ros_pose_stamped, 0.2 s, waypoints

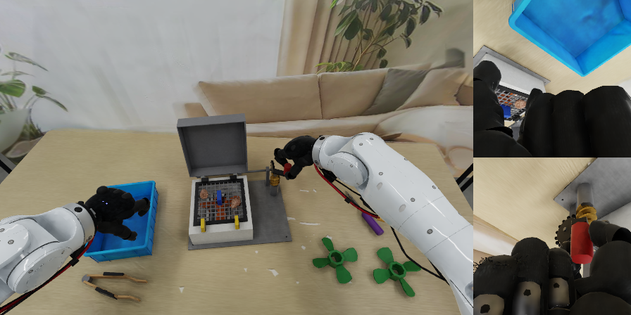R 567 -130 144, -8 42 -90, -98 -18 0, 18, tips -12 -116 221, -8 -151 192, -1 -115 125, 6 -114 112, 15 -123 108. L 384 257 172, -3 -26 -97, 100 -10 0, 43, tips -18 118 210, -1 168 197, 0 121 121, 2 119 99, 18 123 95. Camera 87 -23 721, 68 5 -74, 1 -100 -5
right_pose: {position: {x: 0.5672, y: -0.1303, z: 0.1438}, orientation: {x: -0.750, y: 0.625, z: 0.169, w: 0.140}}
right_gripper: {position: 0.0177}
right_thumb: {thumb_x: -0.0116, thumb_y: -0.1157, thumb_z: 0.2212}
right_index: {index_x: -0.0084, index_y: -0.1515, index_z: 0.1917}
right_middle: {middle_x: -0.0013, middle_y: -0.1152, middle_z: 0.1248}
right_ring: {ring_x: 0.0061, ring_y: -0.1142, ring_z: 0.1116}
right_little: {little_x: 0.0155, little_y: -0.1232, little_z: 0.1085}
left_pose: {position: {x: 0.3840, y: 0.2570, z: 0.1720}, orientation: {x: 0.734, y: 0.667, z: -0.098, w: 0.088}}
left_gripper: {position: 0.0433}
left_thumb: {thumb_x: -0.0179, thumb_y: 0.1180, thumb_z: 0.2100}
left_index: {index_x: -0.0012, index_y: 0.1683, index_z: 0.1972}
left_middle: {middle_x: -0.0002, middle_y: 0.1214, middle_z: 0.1208}
left_ring: {ring_x: 0.0019, ring_y: 0.1186, ring_z: 0.0989}
left_little: {little_x: 0.0185, little_y: 0.1225, little_z: 0.0954}

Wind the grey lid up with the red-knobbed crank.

right_pose: {position: {x: 0.5495, y: -0.1197, z: 0.1427}, orientation: {x: -0.749, y: 0.626, z: 0.168, w: 0.137}}
right_gripper: {position: 0.0000}
right_thumb: {thumb_x: -0.0117, thumb_y: -0.1158, thumb_z: 0.2212}
right_index: {index_x: -0.0088, index_y: -0.1523, index_z: 0.1922}
left_pose: {position: {x: 0.3839, y: 0.2571, z: 0.1719}, orientation: {x: 0.734, y: 0.667, z: -0.098, w: 0.088}}
left_gripper: {position: 0.0427}
left_thumb: {thumb_x: -0.0180, thumb_y: 0.1179, thumb_z: 0.2100}
